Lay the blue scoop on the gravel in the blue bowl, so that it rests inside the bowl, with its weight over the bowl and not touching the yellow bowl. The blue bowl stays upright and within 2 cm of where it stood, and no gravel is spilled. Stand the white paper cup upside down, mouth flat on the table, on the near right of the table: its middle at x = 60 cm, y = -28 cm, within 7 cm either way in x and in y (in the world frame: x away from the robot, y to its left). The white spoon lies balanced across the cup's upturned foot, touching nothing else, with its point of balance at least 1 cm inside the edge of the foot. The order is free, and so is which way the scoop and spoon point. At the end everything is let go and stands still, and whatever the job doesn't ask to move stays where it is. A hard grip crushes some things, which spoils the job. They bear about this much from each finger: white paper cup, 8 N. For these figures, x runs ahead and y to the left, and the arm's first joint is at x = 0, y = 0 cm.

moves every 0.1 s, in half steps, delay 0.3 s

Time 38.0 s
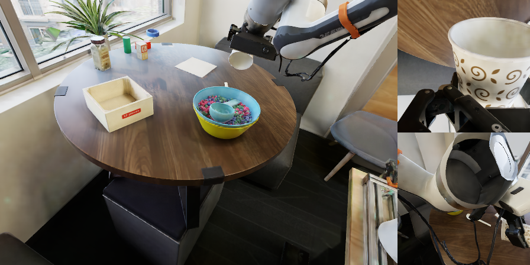C542 R550578455502575566402487517072e623489332

R534510540547480480500
R532512543550480479500
R530516543548480478500
R513514527533484483500
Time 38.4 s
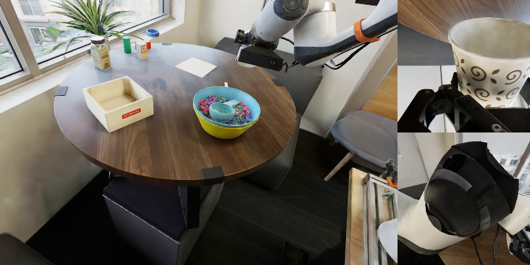C542 R557577460502559580401489510072e623489331

R501508513520488489500
R490500504510492491500
R487494501506492491500
R487492499503492493500
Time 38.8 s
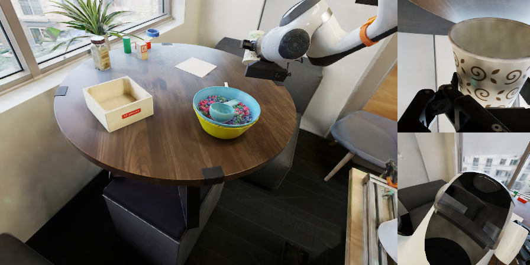C542 R564579467500538592400496501072e616493330

R492494499503494493500
R494496498502494494500
R495500496502496496500
R497502497
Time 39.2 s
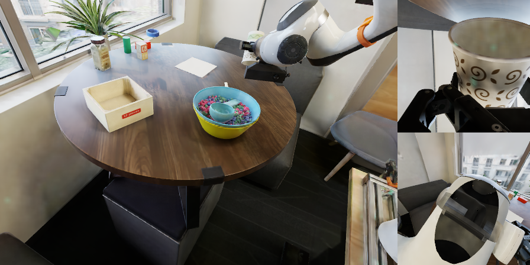C542 R563579468499536593400497500072e614494329

R499504497
hold
hold
hold
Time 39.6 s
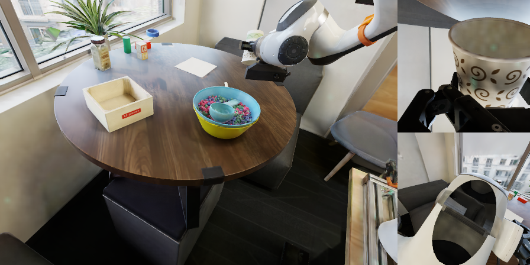C542 R562578468498535594400499498072e613494329

hold
hold
R502512501
R503524499
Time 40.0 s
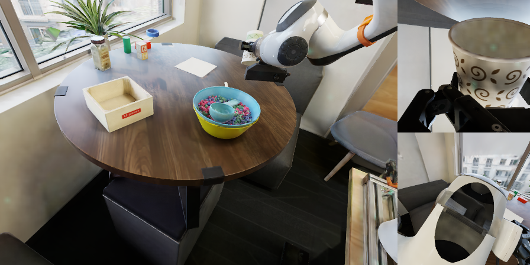C542 R562578468498535594400499498072e613494329

R503530499
R503534499
R500528494
R500522489
R499516480
